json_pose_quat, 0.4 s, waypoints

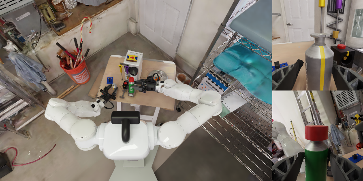R 388 -9 237, 11 99 -4, 90 -11 -42, 39. L 464 142 46, 84 -53 -12, -53 -85 2, 54. Camera -152 -43 1199, 45 0 -89, 2 -100 0
{"right": {"position": [0.388, -0.009, 0.237], "rotation": [0.562, -0.627, -0.357, -0.404], "gripper": 0.039}, "left": {"position": [0.464, 0.142, 0.046], "rotation": [0.191, 0.722, -0.199, 0.634], "gripper": 0.054}}

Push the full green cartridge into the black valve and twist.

{"right": {"rotation": [0.563, -0.626, -0.357, -0.405], "gripper": 0.000}, "left": {"position": [0.423, 0.171, 0.076], "rotation": [0.194, 0.722, -0.199, 0.634], "gripper": 0.055}}
